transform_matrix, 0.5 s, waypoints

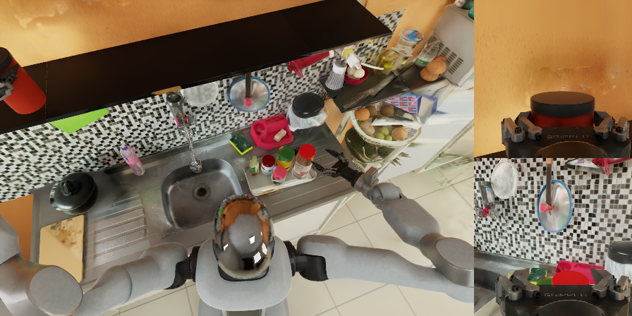R 430 -348 278, 77 61 -20, 62 -78 0, 89. L 383 554 830, 99 -16 2, -16 -99 0, 83. Camera -177 11 1243, 54 -1 -84, -5 -100 -2
right matrix: 0.155 0.621 0.769 0.430 0.125 -0.784 0.608 -0.348 0.980 0.001 -0.199 0.278; gripper: 0.089
left matrix: -0.018 -0.164 0.986 0.383 0.003 -0.986 -0.164 0.554 1.000 0.000 0.019 0.830; gripper: 0.083

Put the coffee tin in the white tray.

right matrix: 0.156 0.621 0.769 0.429 0.124 -0.784 0.608 -0.348 0.980 0.001 -0.199 0.278
left matrix: -0.017 -0.316 0.949 0.310 0.023 -0.949 -0.315 0.413 1.000 0.016 0.024 0.799; gripper: 0.066
